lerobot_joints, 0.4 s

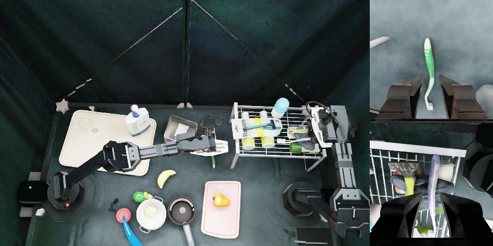R joints -92 -33 27 -1 97 86, 183 -465 222, -1 -1 -100, -100 -8 1, 29. L joints 16 48 -39 9 67 -78, 189 -116 28, 21 -21 -96, 1 98 -22, 26. Camera -297 3 1304, 44 0 -90, 3 -100 1
{"right_j1.pos": -91.8, "right_j2.pos": -33.0, "right_j3.pos": 26.8, "right_j4.pos": -0.8, "right_j5.pos": 96.6, "right_j6.pos": 85.8, "right_grip.pos": 52, "left_j1.pos": 15.7, "left_j2.pos": 47.5, "left_j3.pos": -39.2, "left_j4.pos": 8.9, "left_j5.pos": 67.2, "left_j6.pos": -78.0, "left_grip.pos": 47}

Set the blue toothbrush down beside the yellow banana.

{"right_j1.pos": -91.8, "right_j2.pos": -33.5, "right_j3.pos": 27.5, "right_j4.pos": -0.8, "right_j5.pos": 96.4, "right_j6.pos": 85.7, "right_grip.pos": 49, "left_j1.pos": 15.7, "left_j2.pos": 49.2, "left_j3.pos": -40.2, "left_j4.pos": 9.1, "left_j5.pos": 67.0, "left_j6.pos": -78.2, "left_grip.pos": 46}
